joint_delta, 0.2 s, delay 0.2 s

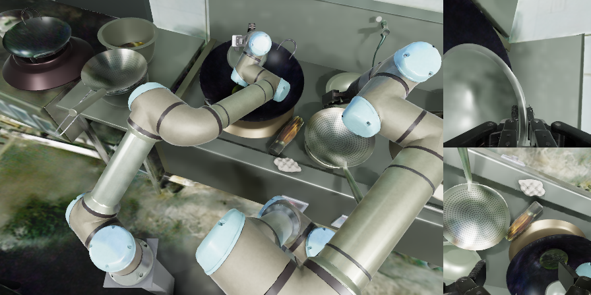R joints 45 -126 111 -96 -70 -40, 378 -364 410, 47 2 -88, -1 100 2, 88. L joints 46 -39 51 -153 -52 64, 886 -125 301, 87 3 -48, 48 1 87, 11. Camera -179 7 988, 56 -1 -83, 0 -100 2

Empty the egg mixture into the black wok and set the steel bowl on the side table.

L550397437915400311489
